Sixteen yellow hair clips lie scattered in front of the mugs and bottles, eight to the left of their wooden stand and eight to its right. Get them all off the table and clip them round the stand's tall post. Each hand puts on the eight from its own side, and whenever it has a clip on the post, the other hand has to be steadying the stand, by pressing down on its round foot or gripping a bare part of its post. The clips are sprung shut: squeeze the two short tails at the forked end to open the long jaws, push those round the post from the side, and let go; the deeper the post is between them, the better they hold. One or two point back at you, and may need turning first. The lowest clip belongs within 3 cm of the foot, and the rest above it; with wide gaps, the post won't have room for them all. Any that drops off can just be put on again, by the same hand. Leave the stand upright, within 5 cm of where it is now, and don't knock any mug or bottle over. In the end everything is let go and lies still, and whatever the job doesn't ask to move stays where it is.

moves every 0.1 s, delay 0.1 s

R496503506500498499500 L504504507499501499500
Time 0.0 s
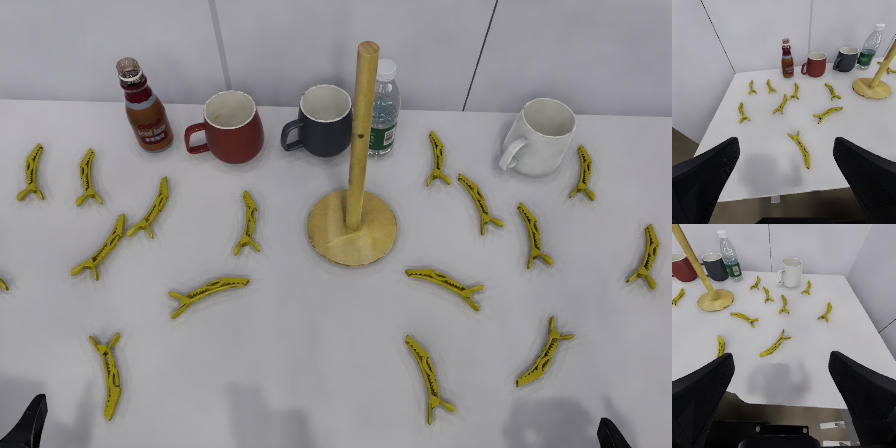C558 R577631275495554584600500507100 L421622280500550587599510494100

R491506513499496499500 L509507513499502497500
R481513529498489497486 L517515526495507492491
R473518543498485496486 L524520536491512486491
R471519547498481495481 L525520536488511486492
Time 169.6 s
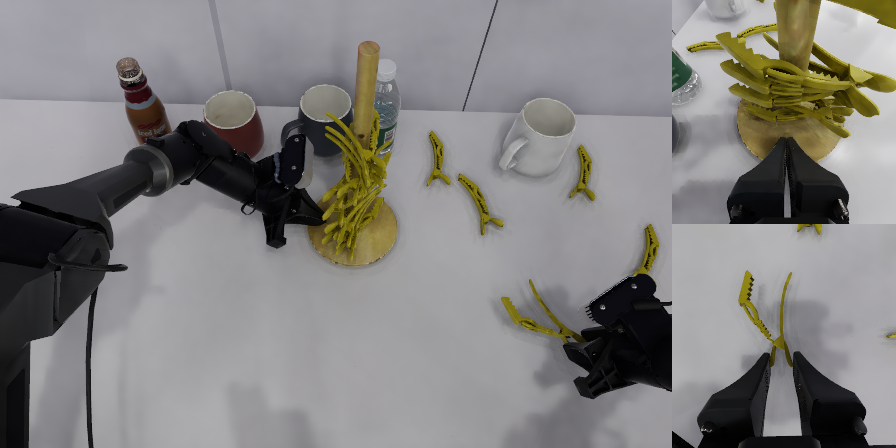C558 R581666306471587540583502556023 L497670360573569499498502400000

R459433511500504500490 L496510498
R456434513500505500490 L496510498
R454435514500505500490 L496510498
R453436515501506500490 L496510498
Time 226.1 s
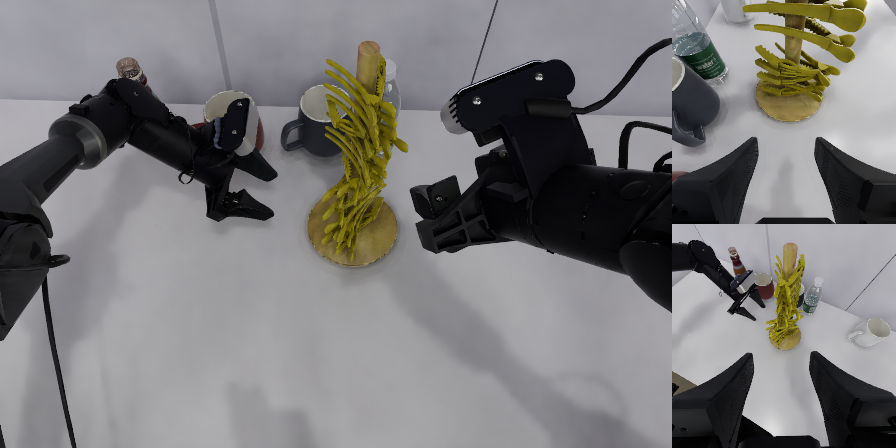C558 R527596317464570561587501549058 L479656361570571498498500400059

done
